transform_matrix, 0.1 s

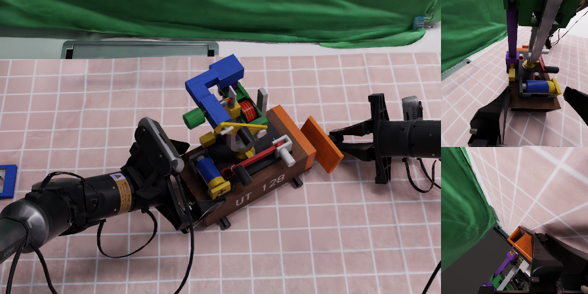R 493 -172 31, 30 80 -53, -74 -15 -65, 18. L 385 58 98, 47 -73 -50, -84 -54 0, 97. Camera -1 14 861, 49 1 -87, 3 -100 0
right matrix: 0.601 -0.740 0.301 0.493 -0.587 -0.153 0.795 -0.172 -0.543 -0.655 -0.526 0.031; gripper: 0.018
left matrix: 0.267 -0.843 0.468 0.385 -0.424 -0.538 -0.728 0.058 0.865 -0.004 -0.501 0.098; gripper: 0.097

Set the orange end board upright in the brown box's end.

right matrix: 0.599 -0.741 0.302 0.493 -0.588 -0.151 0.795 -0.172 -0.544 -0.654 -0.526 0.032; gripper: 0.000
left matrix: 0.266 -0.843 0.467 0.388 -0.428 -0.537 -0.727 0.053 0.864 -0.006 -0.504 0.093
